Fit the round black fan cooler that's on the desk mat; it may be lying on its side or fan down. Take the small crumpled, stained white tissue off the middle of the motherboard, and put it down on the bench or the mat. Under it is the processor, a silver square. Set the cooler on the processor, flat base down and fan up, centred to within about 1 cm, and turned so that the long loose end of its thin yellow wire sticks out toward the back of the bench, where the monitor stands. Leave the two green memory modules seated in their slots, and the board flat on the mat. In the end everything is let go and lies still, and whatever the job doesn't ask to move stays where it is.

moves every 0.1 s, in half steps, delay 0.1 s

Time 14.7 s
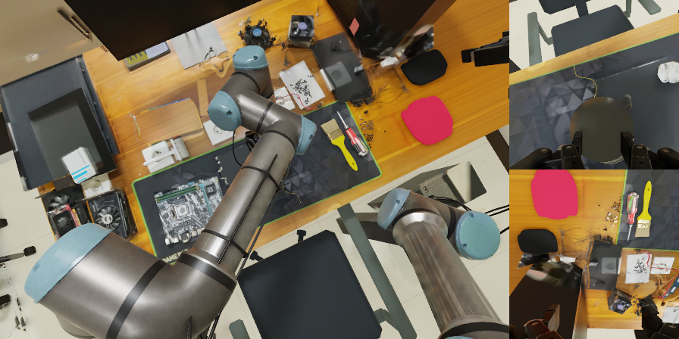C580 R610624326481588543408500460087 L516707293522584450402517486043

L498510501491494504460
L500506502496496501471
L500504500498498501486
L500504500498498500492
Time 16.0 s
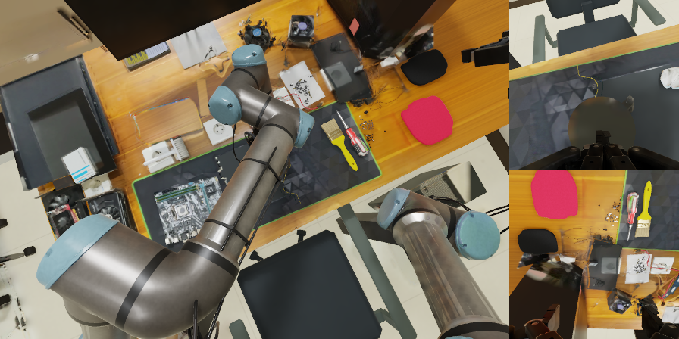C580 R610624326481588543408500460087 L515709294522581446403514480000

L473488572468482515540
L473492572466482515540
L474496566468482513540
L483498545477488509540
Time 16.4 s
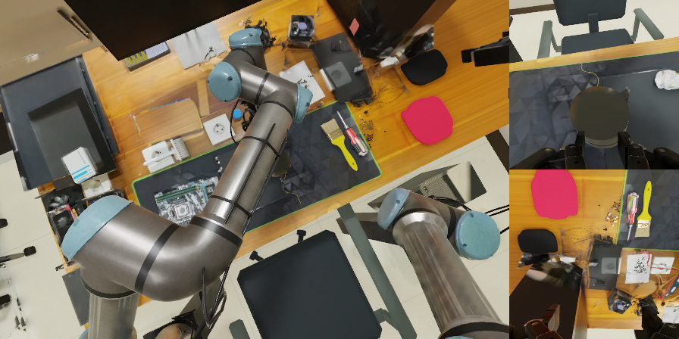C580 R610624326481588543408500460087 L513708302522575438404506473040

L489500528486492507540
L494500515493496504536
L496500507495498503523
L497500503498498501508
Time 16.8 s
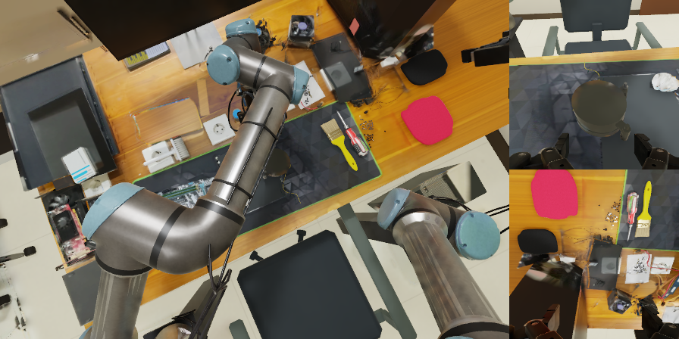C580 R610624326481588543408500460087 L511708306522571434405501469077

hold
hold
hold
hold
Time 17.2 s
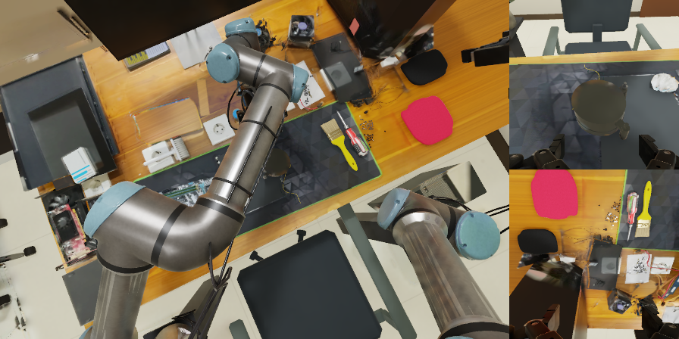C580 R610624326481588543408500460087 L511708306522571433405500468081

hold
L505512489
L507526479
L514548460
L521564447
L522570440
L523572436
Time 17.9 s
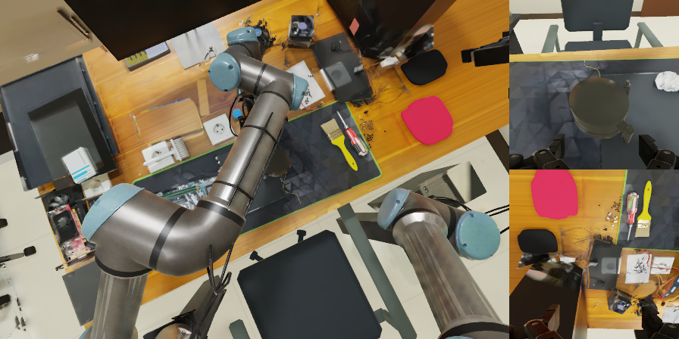C580 R610624326481588543408500460087 L512713303522571433405500468081

L520554443
L518536449
L513518464
L507508477
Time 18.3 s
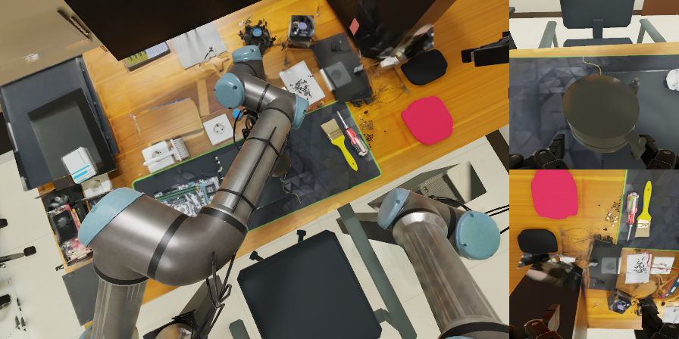C580 R610624326481588543408500460087 L514721296522571433405500468081

L505500487
L503498495
L503496497
L502496499
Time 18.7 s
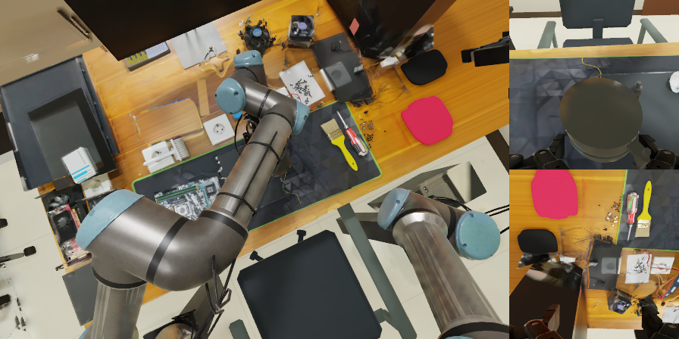C580 R610624326481588543408500460087 L515721294522571433405500468081

hold
hold
hold
hold
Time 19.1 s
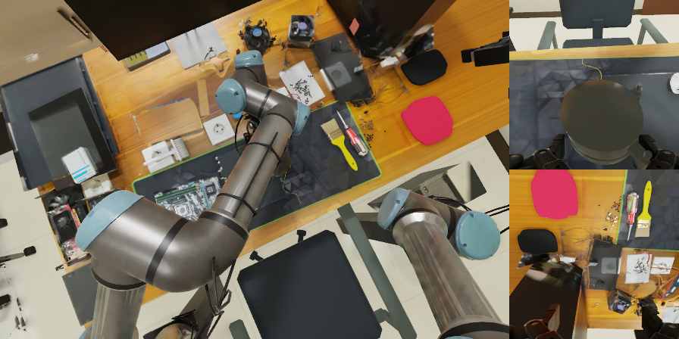C580 R610624326481588543408500460087 L515721294522571433405500468081

hold
L500500502500500500460
L500500502500500500460
L500500502500500500460
hold
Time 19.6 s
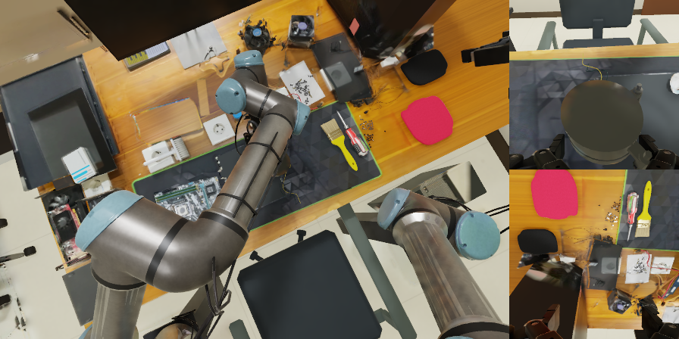C580 R610624326481588543408500460087 L515721294522571433405500468078

L500502500500500500460
L498502500500500500460
L498502500500500500460
hold
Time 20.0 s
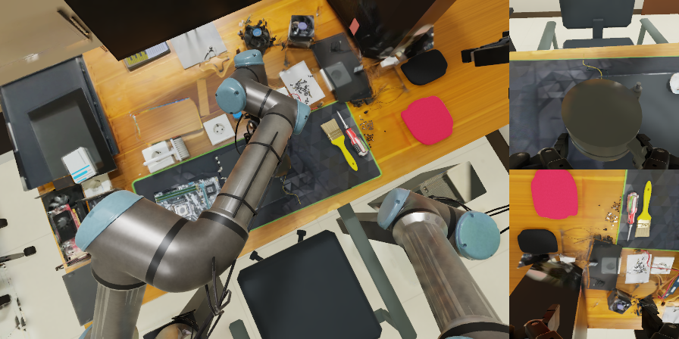C580 R610624326481588543408500460087 L515721294522571433405500468074

L499482498502502499490
L499464498
L501430496525520489490
L503400495546534480490
L506388491571554469460
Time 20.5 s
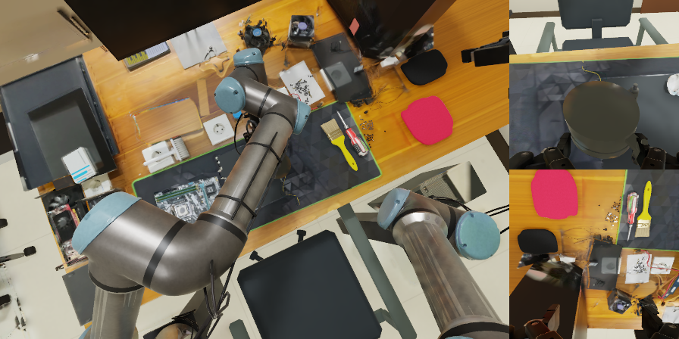C580 R610624326481588543408500460087 L515717294522573435404502471068

L509386490589566461460
L500500500500500500460
L500500500500500500460
L498520501482486508460
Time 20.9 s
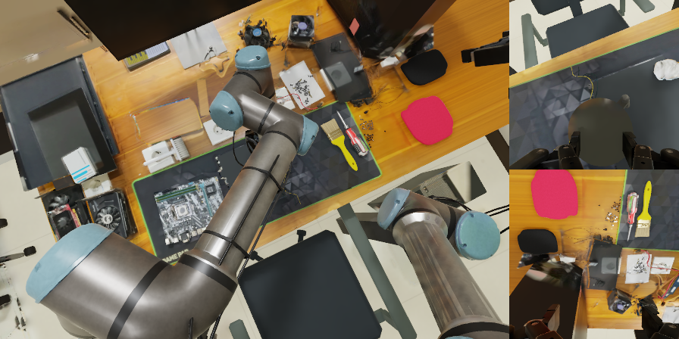C580 R610624326481588543408500460087 L516707293520585451402518492047

L498516501484488507460
L500508502491494504460
L500502500495496503473
L500500500498498501488
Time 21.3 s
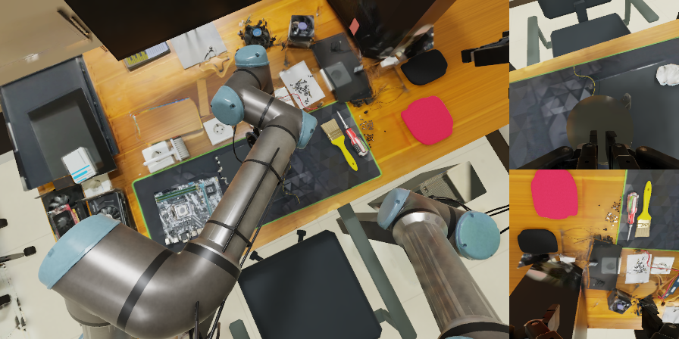C580 R610624326481588543408500460087 L515709293520582446402514486010

L500500500500500500493
hold
hold
hold
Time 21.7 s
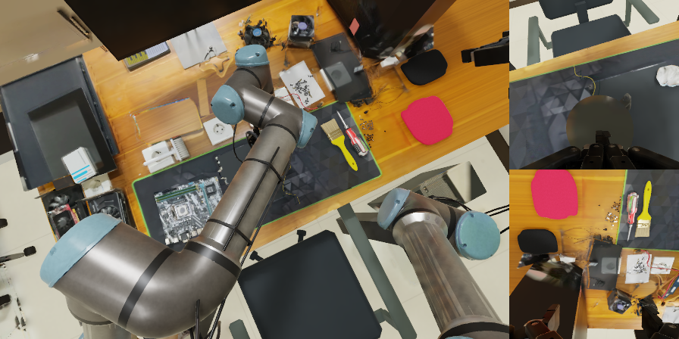C580 R610624326481588543408500460087 L515709293520582446402514485000

L494494509496490501540
L486490515489478504540
L475486527480462506540
L469484538473450508540
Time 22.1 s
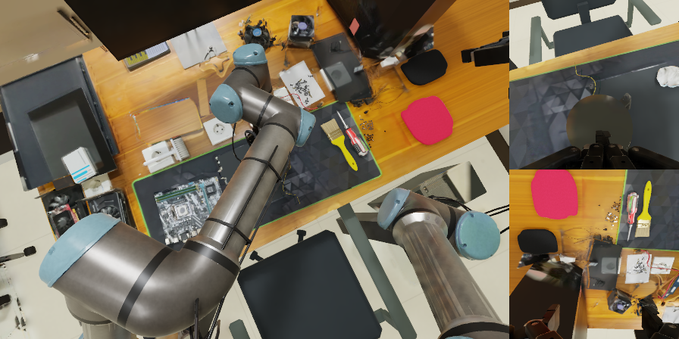C580 R610624326481588543408500460087 L515709294522581445403513482005

L463488543469442509540
L460492546467438509540
L464498541471446508540
L469502536476454507540
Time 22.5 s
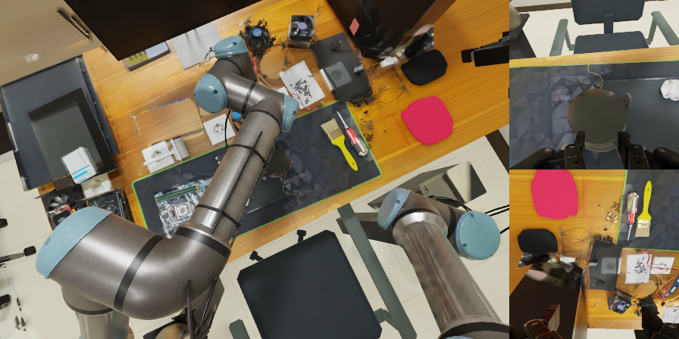C580 R610624326481588543408500460087 L510707299532575442409507459043

L480502524483468504540
L486502515489480504530
L494500509493490503515
L497500503498496501508
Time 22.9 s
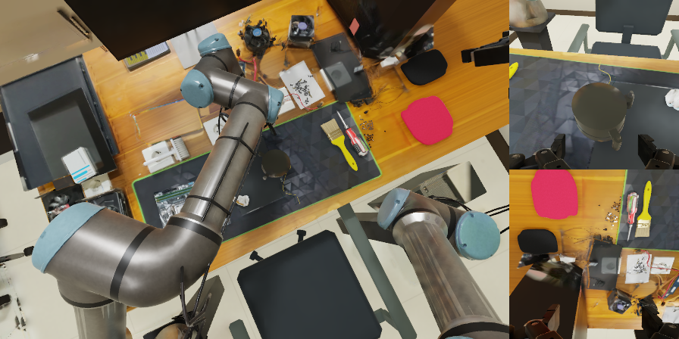C580 R610624326481588543408500460087 L508708302539571442416501445082

L498500501498498501505
hold
hold
hold
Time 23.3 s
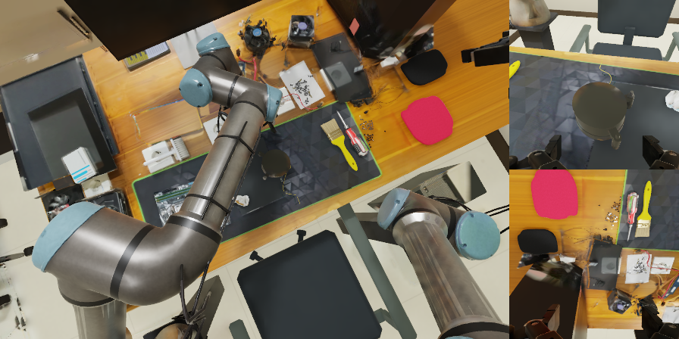C580 R610624326481588543408500460087 L507707302539571441417500444088

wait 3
L508514492
L514526483
L524550467502502499500
L534568452
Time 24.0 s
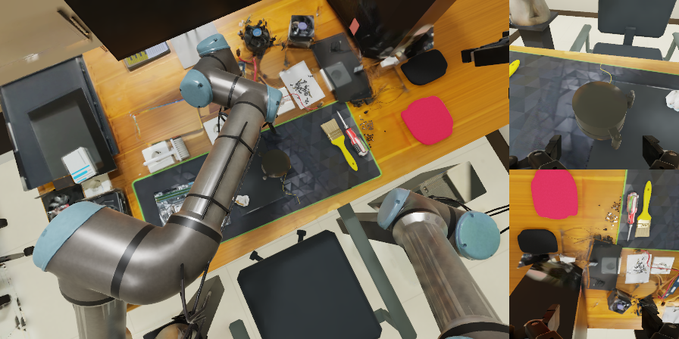C580 R610624326481588543408500460087 L508709302539571441417500444088

L537572447
L540570446500504500500
L534554451
L531536456
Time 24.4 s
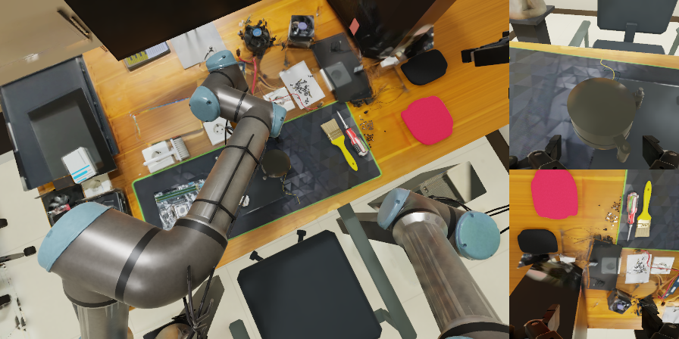C580 R610624326481588543408500460087 L512718296539571441417500445088

L522520468
L513508480
L509502490
L503498495
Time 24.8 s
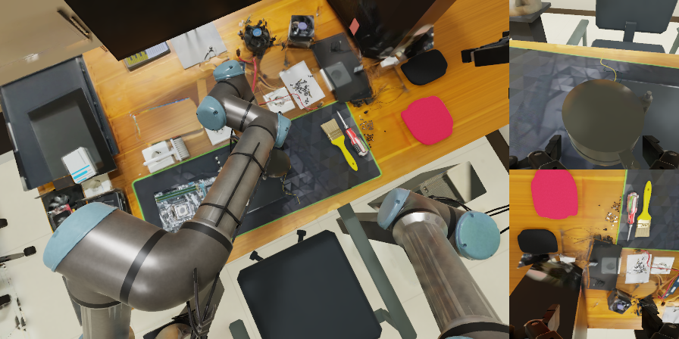C580 R610624326481588543408500460087 L514721292538570440416499445088

L503496497
L503496497
L502496499
hold
hold
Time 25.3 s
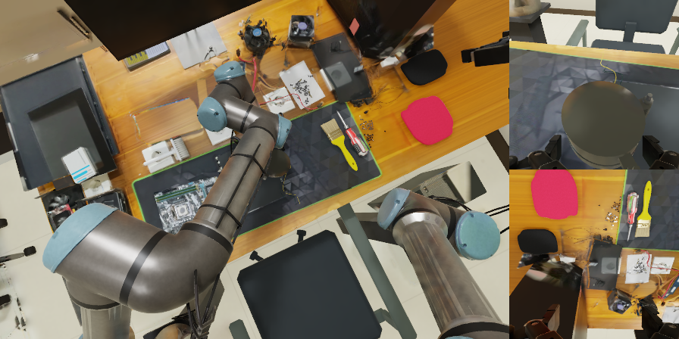C580 R610624326481588543408500460087 L515721291538571440416500446088

hold
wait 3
L500500500500500500460
L500500500500500500460
L500500500500500500460
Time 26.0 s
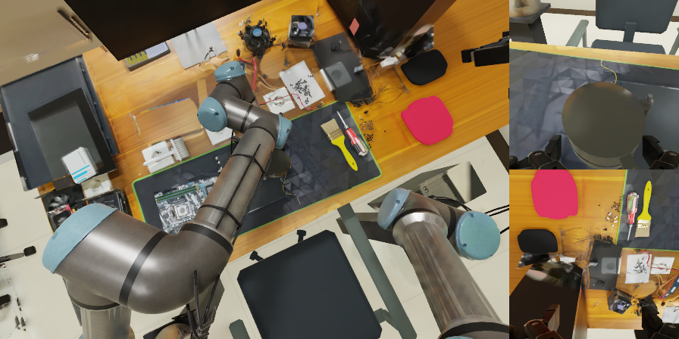C580 R610624326481588543408500460087 L515721291538571440416500446088

hold
L500500500500500500460
L500500500500500500460
L500500500500500500460
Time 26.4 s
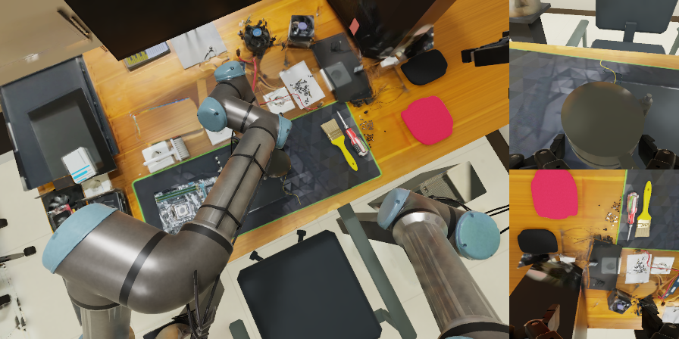C580 R610624326481588543408500460087 L515721291538571440416500446081

hold
L500496500
L500490500
L500488500
L500484500
L500486502
L500490502
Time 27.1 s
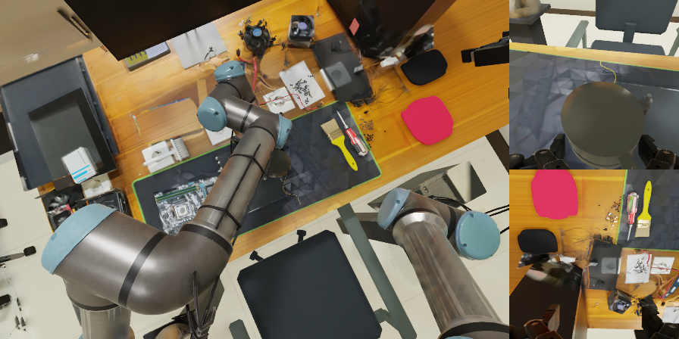C580 R610624326481588543408500460087 L515720291538571440416500446081

L500492502
L500494502
L500496502
hold
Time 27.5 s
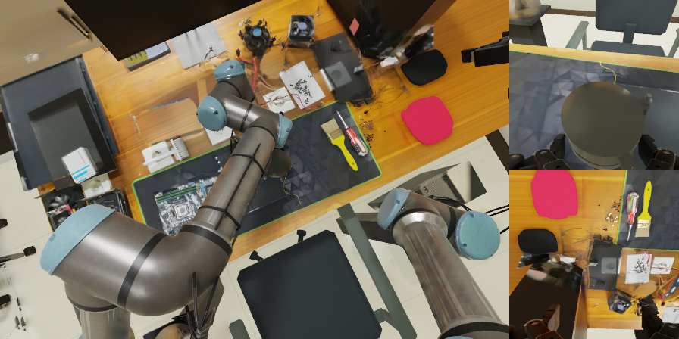C580 R610624326481588543408500460087 L515719291538571440416499446081

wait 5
L500482498502500499490
L500464498
L502440499521514490490
L503424495537526484490
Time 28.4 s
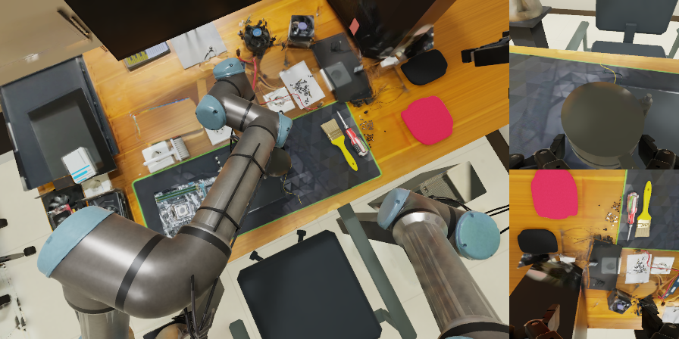C580 R610624326481588543408500460087 L515717292539571441416501446081

L503418495555540476490
L508418494568550471490
L508428494575556468490
L508436494580558467490
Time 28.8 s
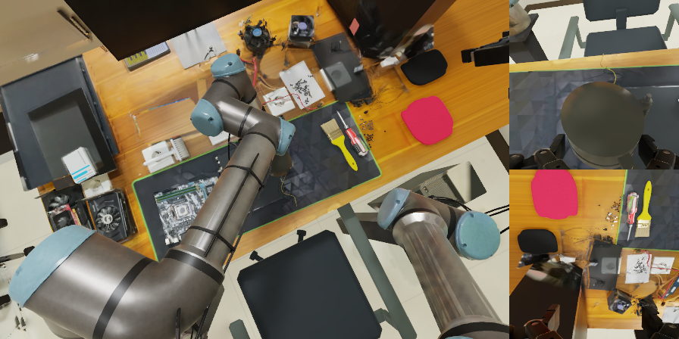C580 R610624326481588543408500460087 L515707292538579451410518460081

L508452494582560466490
L507464496582560466490
L509478496582562466490
L510488494582562466490
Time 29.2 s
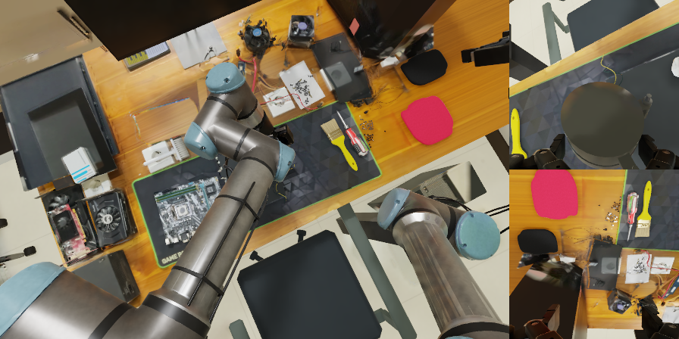C580 R610624326481588543408500460087 L516701291540587470408539493081

L510498494582562466490
L510504494582560464490
L510510492582560464490
L510514492584560464490
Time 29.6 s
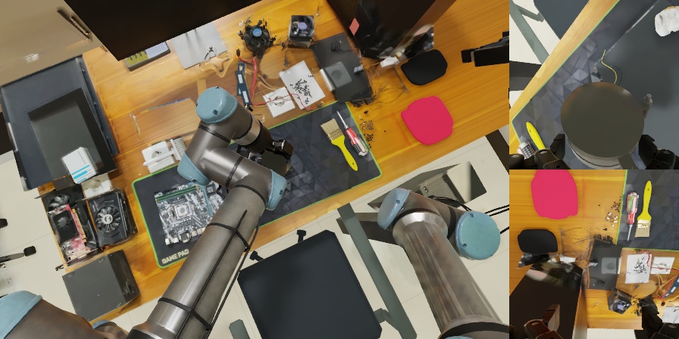C580 R610624326481588543408500460087 L517700291547587489418548531081

L511518490582560464490
L511520490584560466490
L508522492577556469490
L506528491570552471490
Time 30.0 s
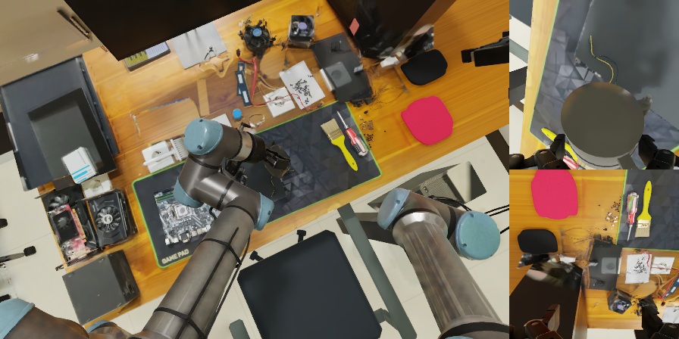C580 R610624326481588543408500460087 L519701291560580505438542566081

L504532493557542476490
L502536492543532481490
L501530494527522488490
L501524494516512493490
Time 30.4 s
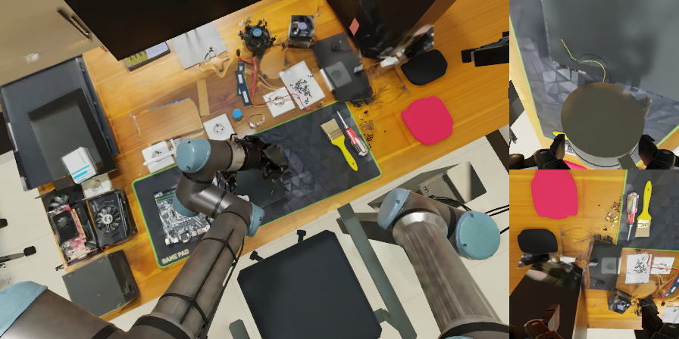C580 R610624326481588543408500460087 L519704290569571513456528585081

L499516496507506496490
L499512496
L499508496
L499508496
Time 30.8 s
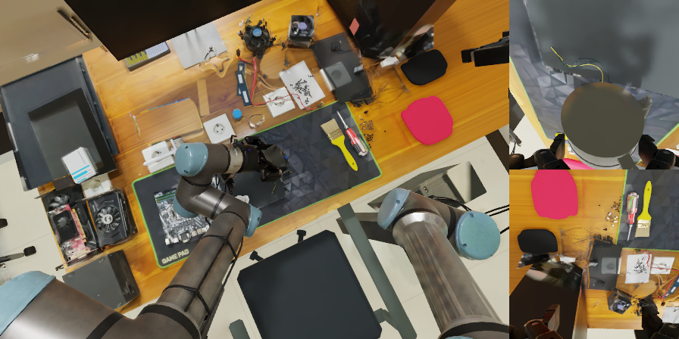C580 R610624326481588543408500460087 L519706290572568514459525588081

L500506498
L500504498
hold
hold
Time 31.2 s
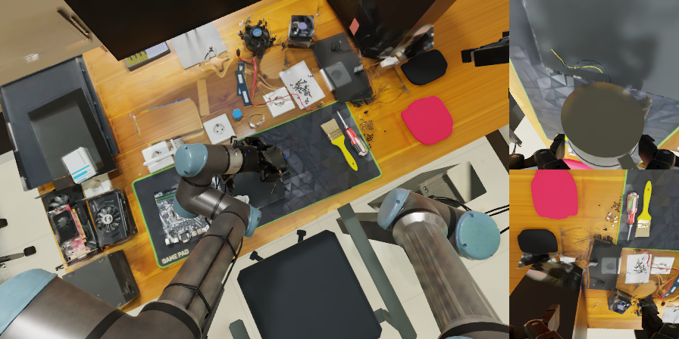C580 R610624326481588543408500460087 L519707290572568513460525588081

hold
hold
hold
hold
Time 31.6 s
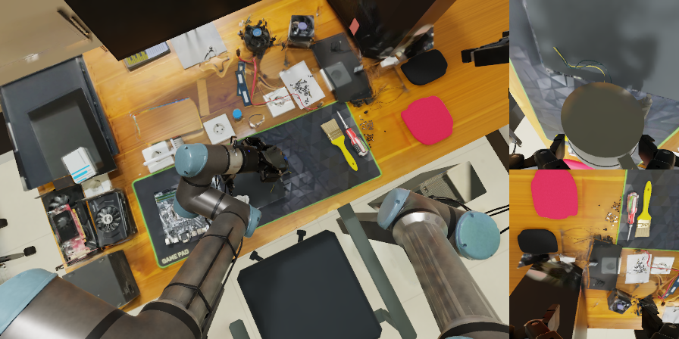C580 R610624326481588543408500460087 L519707290572568513460525588081

L500510500
L500522500501502502490
L500528500
L500530500
L500524500
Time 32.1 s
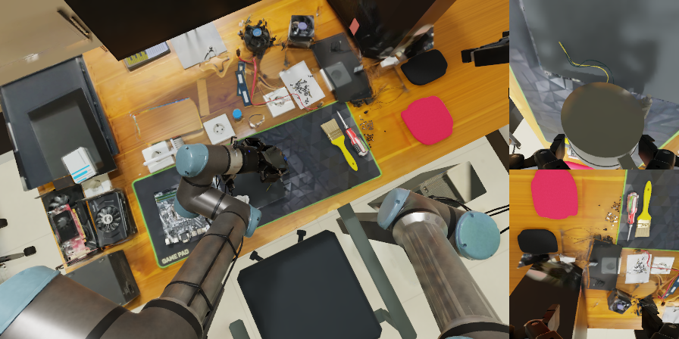C580 R610624326481588543408500460087 L519709290571569513460525588081

L500516500
L500510500
L500506500
hold
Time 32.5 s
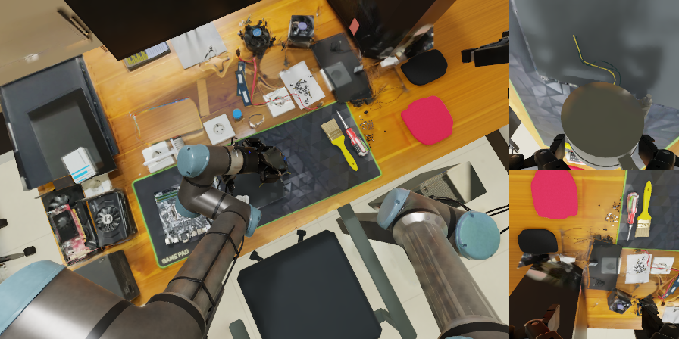C580 R610624326481588543408500460087 L519711290571569513460524588081

hold
L500500500500500500514
L500500500500500500507
L500498500500500500507
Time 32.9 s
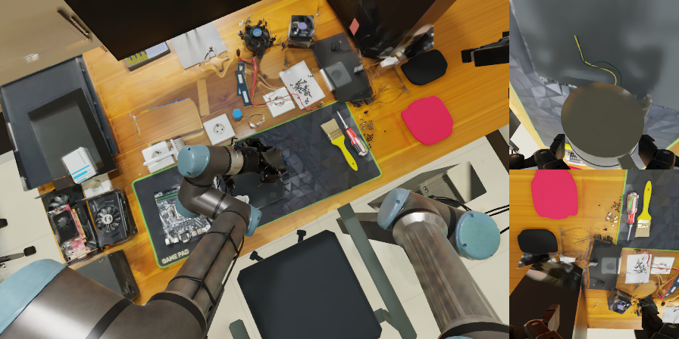C580 R610624326481588543408500460087 L519711290571569513460524588081

L500498500500500500507
L490486500500500500507
L480476497
L470446497
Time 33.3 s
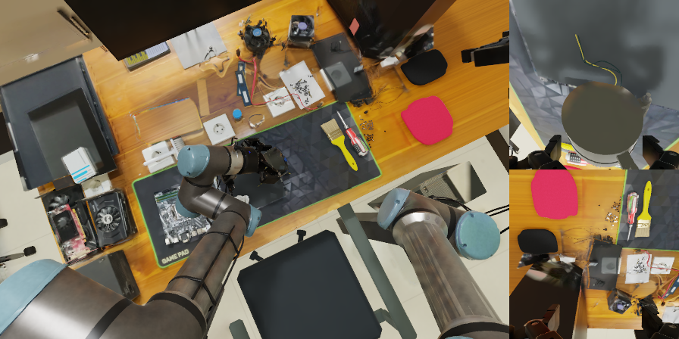C580 R610624326481588543408500460087 L519711290571569513460524588088

L464418498
L466404498
L469398499
L478412499
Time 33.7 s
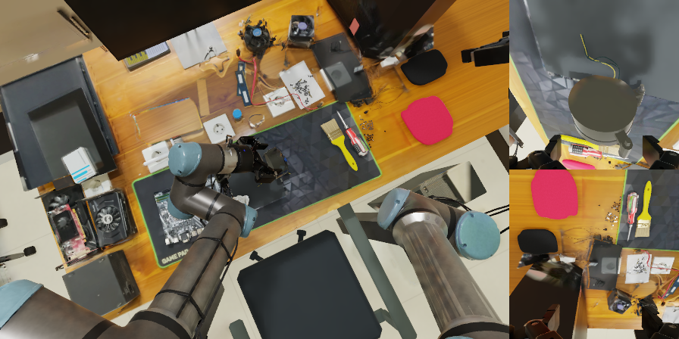C580 R610624326481588543408500460087 L515703289571569513460524588088

L484426500
L489448502
L493466503
L496480501
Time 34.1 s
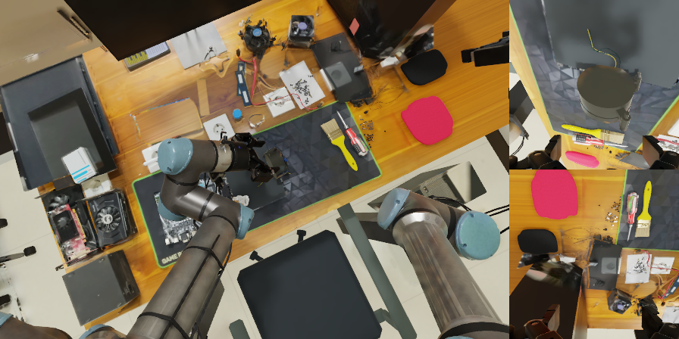C580 R610624326481588543408500460087 L513695289571569513460524588088

L498488501
L500492502
hold
hold
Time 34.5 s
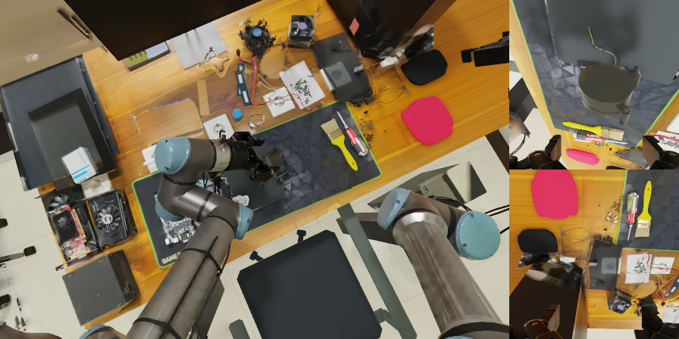C580 R610624326481588543408500460087 L513692289571569513460524588088

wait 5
L500504500
hold
hold
hold
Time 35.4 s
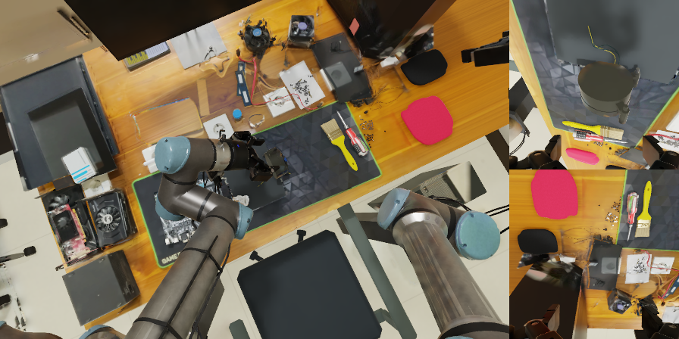C580 R610624326481588543408500460087 L513692289571569513460524588088

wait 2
R485508494500492502500 L483494494500500502500
R470518489499484504500 L466488488499500506500
R434538476496468509500 L424474474497500514500
R402558464495452513500 L390462462495500519500
R369578455494436517500 L354450449496500526500
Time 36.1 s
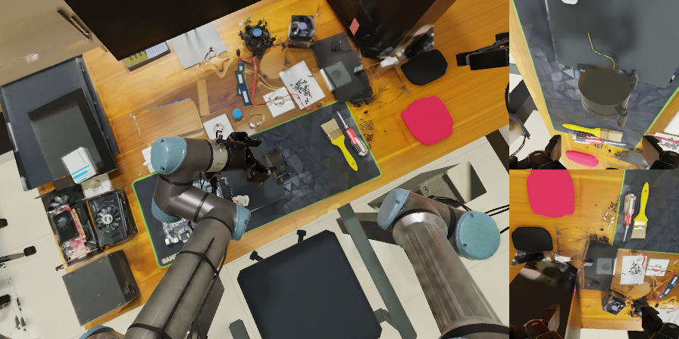C580 R606626325477588541411498455087 L509691288570571513460524588088

R344592445493424521500 L327442439495500532500
R331604440493418523500 L311440431494500534500
R326614436490414524500 L300440426494500536500
R326620434490414524500 L294442425493500537500
